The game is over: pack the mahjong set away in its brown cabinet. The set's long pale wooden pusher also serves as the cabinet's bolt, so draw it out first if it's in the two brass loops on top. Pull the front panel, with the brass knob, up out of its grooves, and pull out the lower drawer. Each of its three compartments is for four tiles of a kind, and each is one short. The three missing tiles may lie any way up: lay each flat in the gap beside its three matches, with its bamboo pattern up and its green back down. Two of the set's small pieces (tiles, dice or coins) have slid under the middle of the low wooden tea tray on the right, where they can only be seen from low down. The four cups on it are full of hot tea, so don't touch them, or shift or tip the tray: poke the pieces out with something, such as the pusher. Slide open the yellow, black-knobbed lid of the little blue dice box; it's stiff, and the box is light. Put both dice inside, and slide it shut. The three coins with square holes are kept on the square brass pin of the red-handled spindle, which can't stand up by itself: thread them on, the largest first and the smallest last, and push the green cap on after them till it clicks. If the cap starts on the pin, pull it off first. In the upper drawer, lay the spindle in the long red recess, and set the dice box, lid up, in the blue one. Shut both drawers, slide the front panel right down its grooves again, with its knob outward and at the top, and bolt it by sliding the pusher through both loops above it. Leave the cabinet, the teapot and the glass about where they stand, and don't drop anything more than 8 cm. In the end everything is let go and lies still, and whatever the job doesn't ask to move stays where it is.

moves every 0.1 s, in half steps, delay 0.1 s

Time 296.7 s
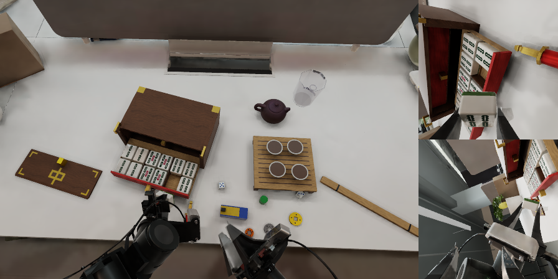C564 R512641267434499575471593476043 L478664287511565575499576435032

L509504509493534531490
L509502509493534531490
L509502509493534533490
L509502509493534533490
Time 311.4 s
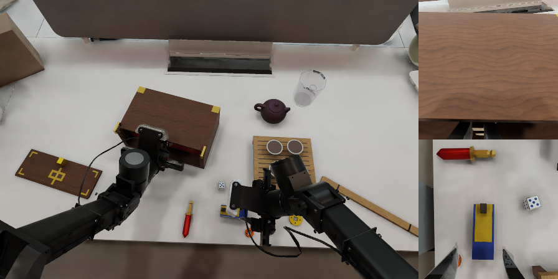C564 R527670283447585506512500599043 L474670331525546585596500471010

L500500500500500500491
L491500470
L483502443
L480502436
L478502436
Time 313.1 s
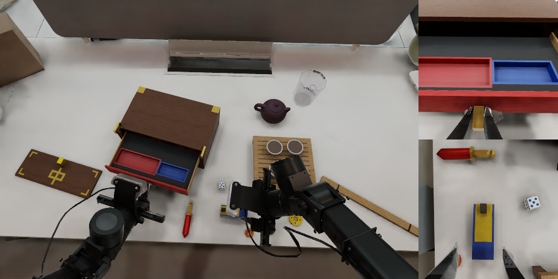C564 R527670283447585506512500599043 L464670300526546585596500471010

L498500498498498500517
L496500497500498500513
hold
hold
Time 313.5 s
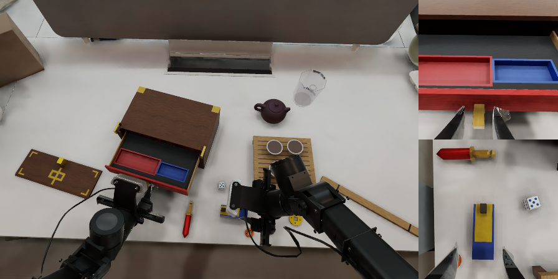C564 R527670283447585506512500599043 L463670299525547585596500471026

hold
hold
L496470487496500501500
L492440472491500503500
L492440474479500507500
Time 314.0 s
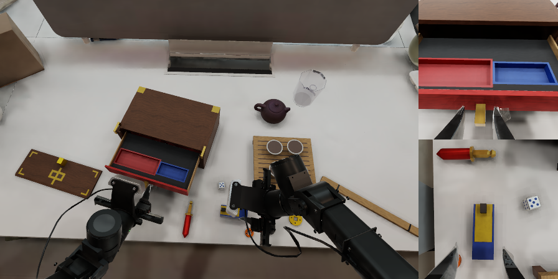C564 R527670283447585506512500599043 L463665298525546585596500471026

L490462476464500512500
L490472474457502516500
L490470472455502513500
L493486479470502509500
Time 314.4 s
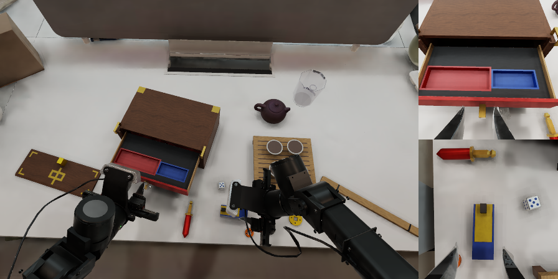C564 R527670283447585506512500599043 L462653295522561576596500471026

L494506485485500506500
L497514491491500503500
L498506498
L500504498
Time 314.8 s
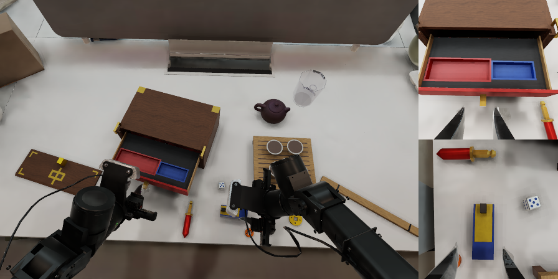C564 R527670283447585506512500599043 L462652293521568570596500471026

hold
hold
hold
hold
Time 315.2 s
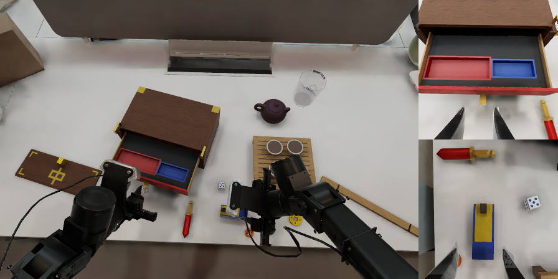C564 R527670283447585506512500599043 L462653293521569569596500471026

hold
R488524500
R479546503
R477552503
R487532506
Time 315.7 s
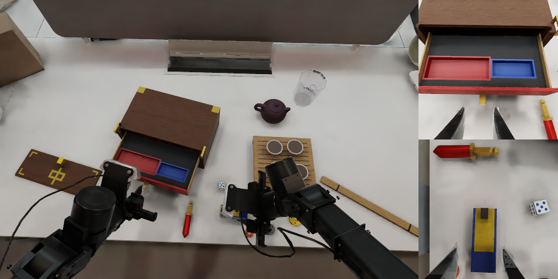C564 R524675282447585505511501599043 L462653293521569569596500471026

R493520507
R495520505
R495520503
R497516504
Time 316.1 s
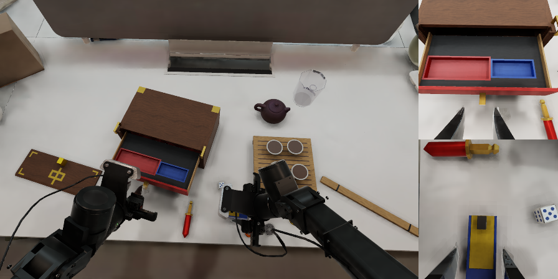C564 R522679283446584505511501599043 L462653293521569569596500471026

R500510502
R502506500
R502504500502502498460
R504504503502504498460
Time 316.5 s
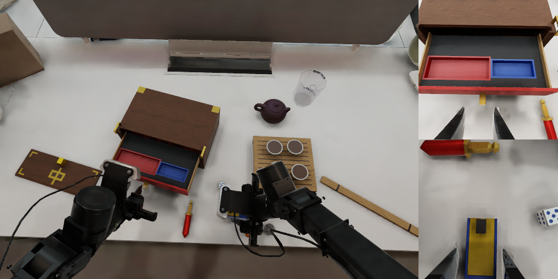C564 R522681283446584505511501599036 L462653293521569569596500471026

R504502503500504498472
R504502503500502498473
R504502501500502498473
R504502501500502498473
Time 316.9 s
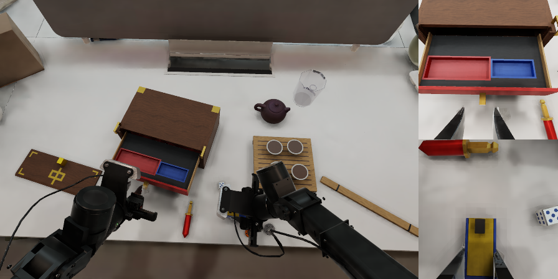C564 R522681283446584506512501599028 L462653293521569569596500471026

R504480501
R504458501
R498462500
R496480499
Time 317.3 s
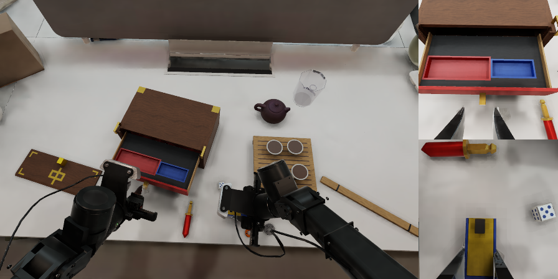C564 R523677283448585507513500599028 L462653293521569569596500471026

R497496495
R496496497
R496494499
R496494499
R496496499
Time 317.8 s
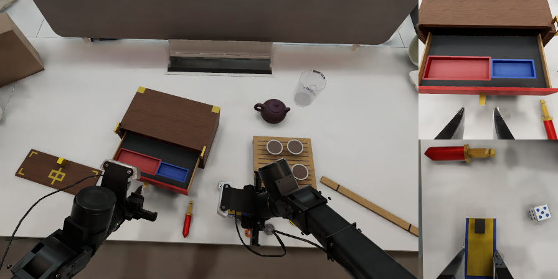C564 R523676283448585507513500599028 L462653293521569569596500471026

R496496499
R496496499
R498496500
hold
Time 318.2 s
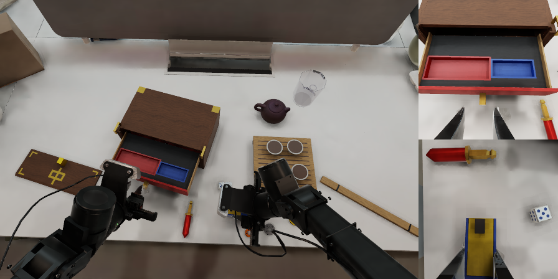C564 R522676283447585506513500599028 L462653293521569569596500471026

hold
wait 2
R482460511500502500490
R462422522500506500490
R449406528500508500490
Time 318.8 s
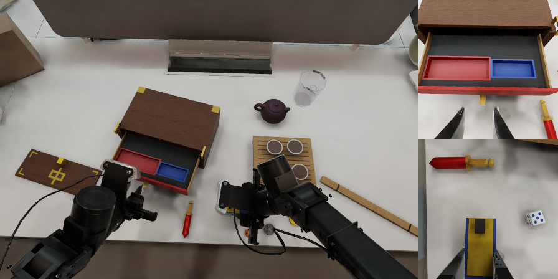C564 R520670285446584507513500599028 L462653293521569569596500471026

R453414527499510496490
R444434534497512495490
R433450540495512495490
R435474540495510495490
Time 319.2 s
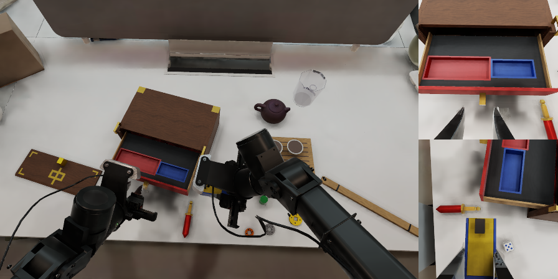C564 R507652292445583510517499599028 L462653293521569569596500471026

R441490539497510495490
R445500538497510493490
R445516538499510496490
R448530536499510496490
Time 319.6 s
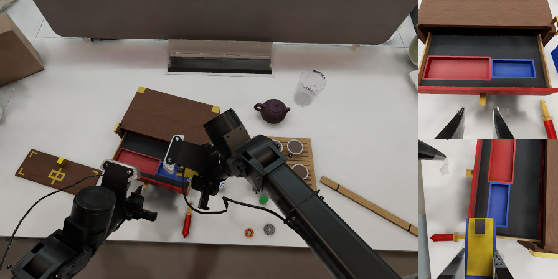C564 R494649299446584511521501598028 L462653293521569569596500471026

R454538535501510496490
R472526526501508496490
R480524521502506498490
R483526520
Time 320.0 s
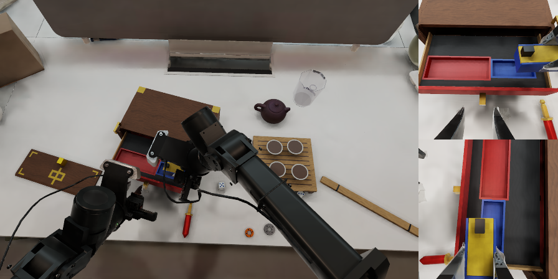C564 R486654304448584512525502597028 L462653293521569569596500471026

R481530519
R483528518502504498490
R487520516504504499490
R490516515504504499490
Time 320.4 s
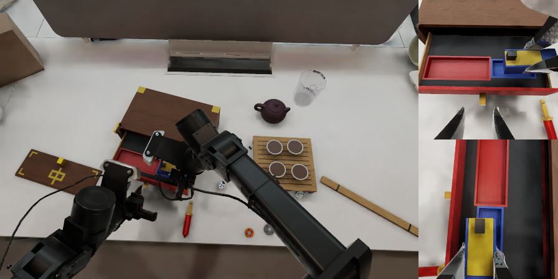C564 R483659306448585512526503597028 L462653293521569569596500471026

R490514515
R490516515
R492516513504504499490
R492516513504504499490
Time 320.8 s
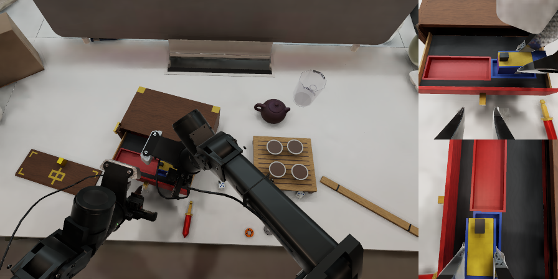C564 R481661307448584512527502596028 L462653293521569569596500471026

R494510511
R499510508
R501504508
R501504508
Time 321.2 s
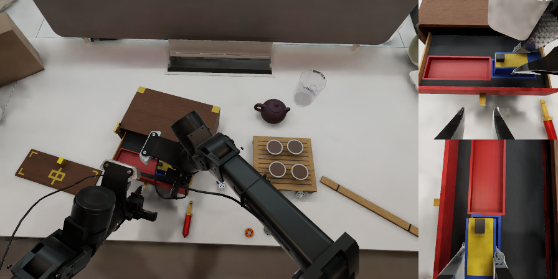C564 R480662307448584513527502596028 L462653293521569569596500471026

R501504508
R501504508
R501504506
R500502502
hold
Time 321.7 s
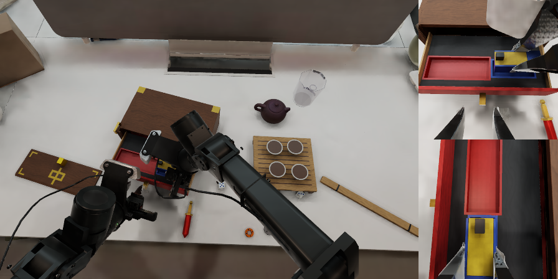C564 R481663308448584515528500596028 L462653293521569569596500471026

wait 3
R500506498498500500490
R500510498496500497490
R498508498
R500504498
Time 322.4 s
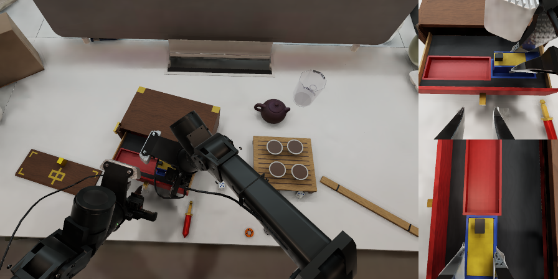C564 R480664308449585514528501596028 L462653293521569569596500471026

R500504498
R500510500
R500508500
R500508500
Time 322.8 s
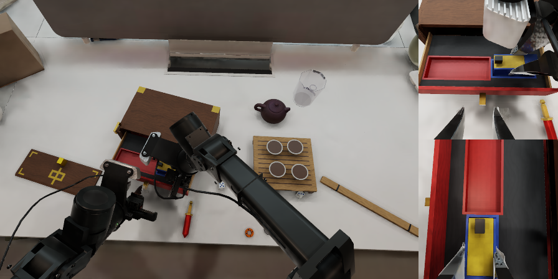C564 R480665308450585514528501596028 L462653293521569569596500471026

R500512500
R500508500
R500506500
R500510500
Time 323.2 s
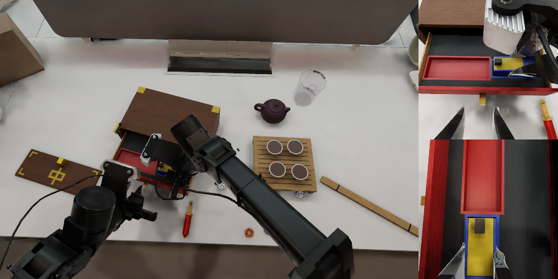C564 R480667308450585513528501596028 L462653293521569569596500471026

R500508500
hold
hold
hold
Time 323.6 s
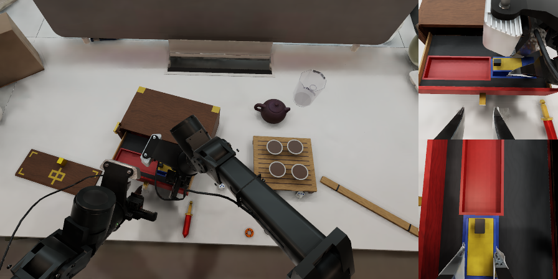C564 R480668308449585514528501596028 L462653293521569569596500471026

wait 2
R502502498498500500514
R502502498498500500511
R502502498500500500509
hold
R500496502
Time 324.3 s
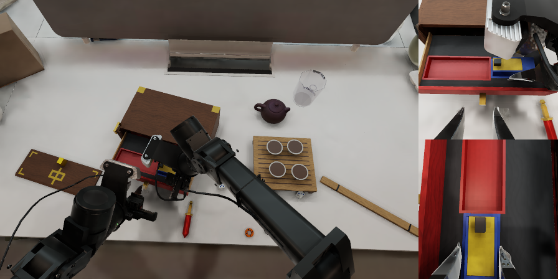C564 R480669308450585513528502596038 L462653293521569569596500471026

R500496500
R506462499
R515430496
R502430498504500511500
R488450502507500521500
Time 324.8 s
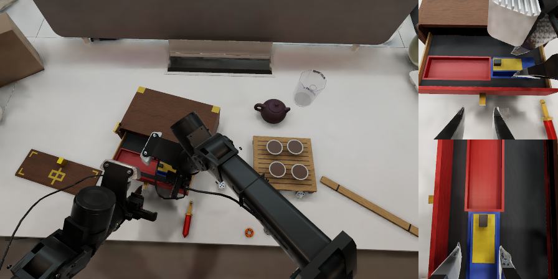C564 R481662308449585514528501596038 L462653293521569569596500471026

R475472504508500528488
R473474506510500528488
R479472507509500522493
R487476506506498513500
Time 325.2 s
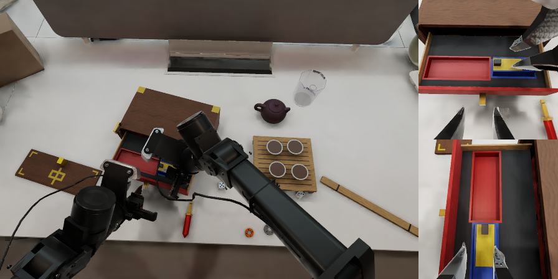C564 R479658308438577517529501596027 L462653293521569569596500471026

R494486501
R496490499
R496490499
R496490499
R498492500
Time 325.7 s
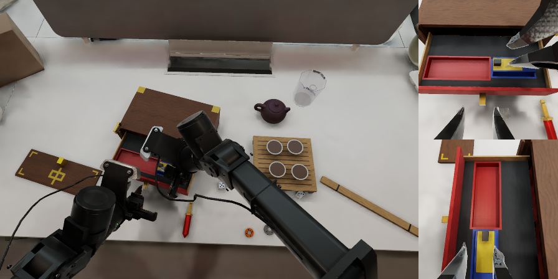C564 R478657308436575518528501596027 L462653293521569569596500471026

R498494500
hold
hold
hold
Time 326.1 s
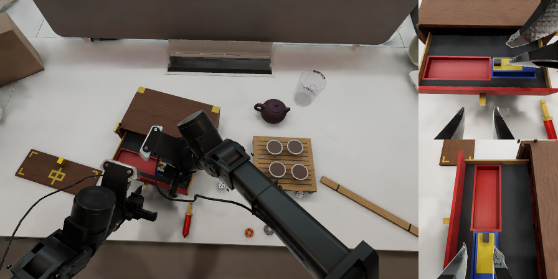C564 R477656308435574518528501596027 L462653293521569569596500471026

R487524506500500500494 L474500500
R473548514502500500494 L449500502
R473550514 L437502500
R481540507 L440506497
R489520506 L466504495500506502500
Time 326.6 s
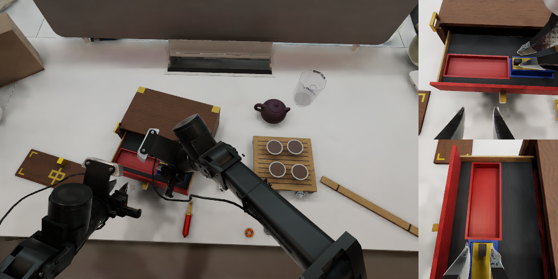C564 R474662310435573518527501596021 L452652294520569570596499474026

R493516507 L491504494500506502500
R497514506 L503504496
R499510504 L503504496
R499508504 L503504496
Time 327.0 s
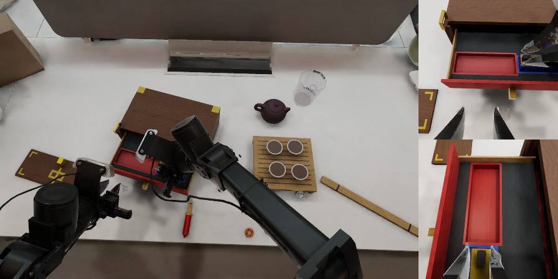C564 R473663310434573519527500596021 L449652294521569570596500472026

R499508504 L503504496
R499510504500502498479
R500508502500502498479
R500504500500502498492
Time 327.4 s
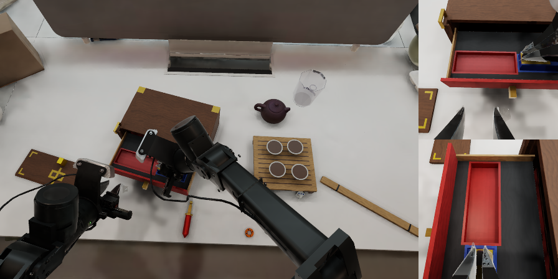C564 R473664311435573519528500596008 L449653294521569569596500472026

R500504502500502498494
R500504500500500500494
R502502500500500500494
R491502503
R481502507
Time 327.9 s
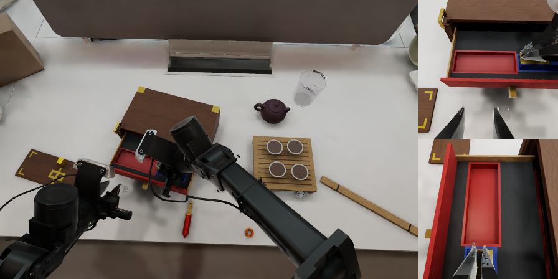C564 R472664311435573519528500596008 L449653294521569569596500472026

R474502508
R475502506
R477502506
R477502506
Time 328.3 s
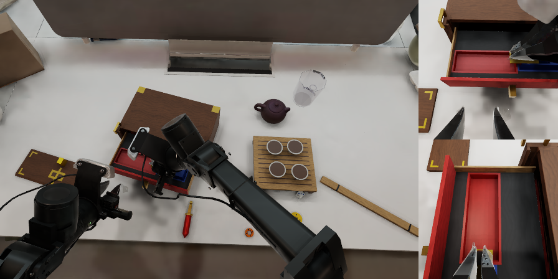C564 R468664313435573520528499596008 L449653294521569569596500472026

R477502506
R477502506
R481502503
R488504502
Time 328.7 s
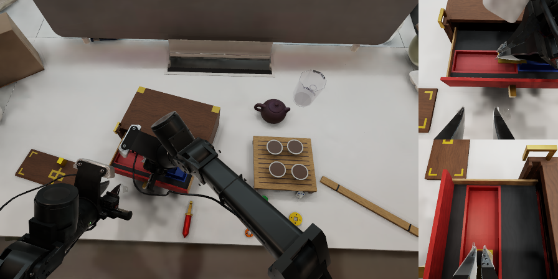C564 R463664314435573520528499596008 L449653294521569569596500471026

R494502501
R494500501
R496500499
R496500497
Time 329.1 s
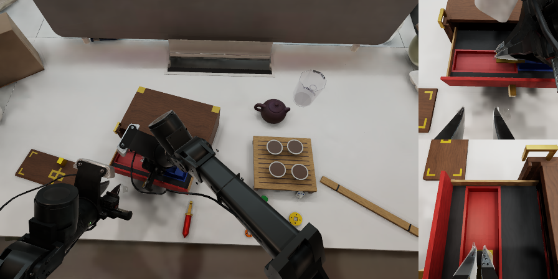C564 R462664314436574519529500596008 L449653294521569569596500471026

R496500497502500502514
R496500497500498500512
R498498498500498500508
R500496498
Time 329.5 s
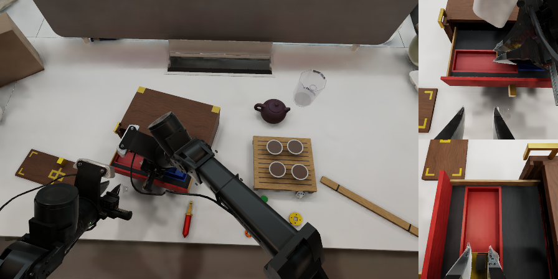C564 R462665314435574520529500596018 L449653294521569569596500471026

R501498496
R500494498
R509468495
R515442492
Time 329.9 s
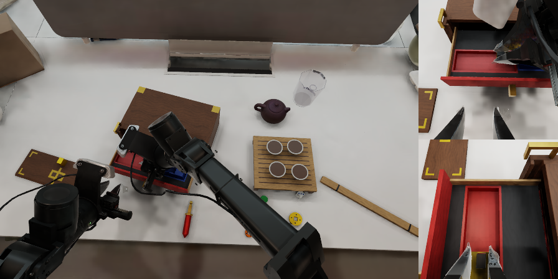C564 R462665314436574519529500596018 L449653294521569569596500471026

R541444486
R563460484502502502500
R573476487
R571480489
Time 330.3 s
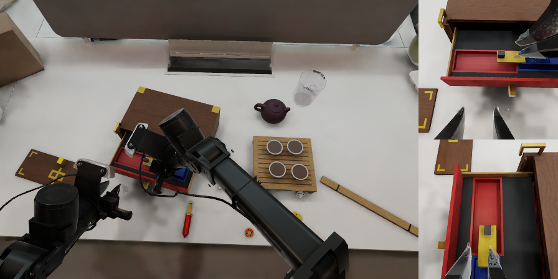C564 R471658311436575519530501596018 L449653294521569569596500471026

R567478484503502505500
R566478482503502505500
R565482484505504505515
R567486484505508505515
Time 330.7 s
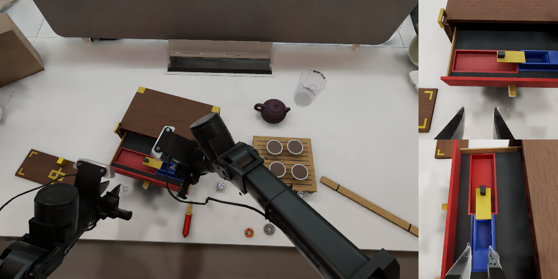C564 R486655307437574521532501595022 L449653294521569569596500471026

R569486485505510505508
R539486494504506503500
R539490494506510503500
R555498486505514505500
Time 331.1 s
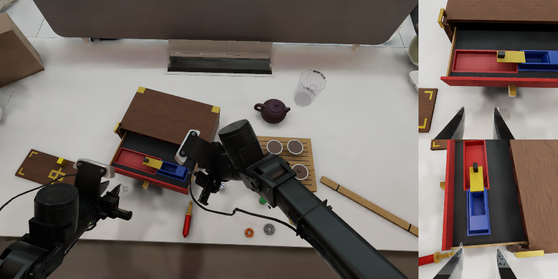C564 R497654305437573526538499593033 L449653294521569569596500471026

R573494487505520505500
R546492501506514503500
R543494497504514503500
R556500489504516503500
